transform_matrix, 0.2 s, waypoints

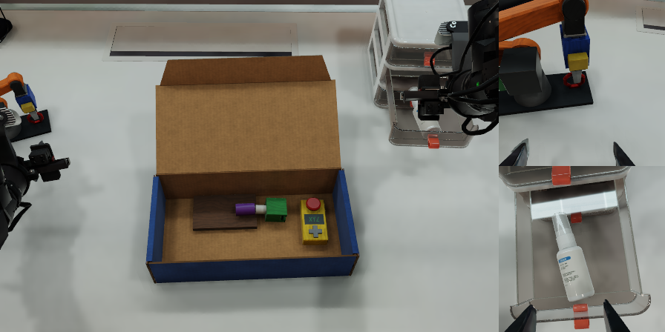R 508 -295 149, 57 -5 -82, -7 -100 1, 45. L 492 356 61, 90 16 -41, 19 -98 3, 57. Camera 11 -7 698, 58 0 -82, 0 -100 0
right matrix: 0.820 -0.067 0.569 0.508 -0.049 -0.998 -0.047 -0.295 0.571 0.010 -0.821 0.149; gripper: 0.045
left matrix: 0.398 0.190 0.898 0.492 0.107 -0.981 0.160 0.356 0.911 0.032 -0.410 0.061; gripper: 0.057

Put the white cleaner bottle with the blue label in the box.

right matrix: 0.819 -0.067 0.570 0.508 -0.049 -0.998 -0.047 -0.295 0.572 0.011 -0.820 0.149; gripper: 0.046
left matrix: 0.288 0.192 0.938 0.510 0.054 -0.981 0.185 0.408 0.956 -0.003 -0.293 0.041; gripper: 0.058
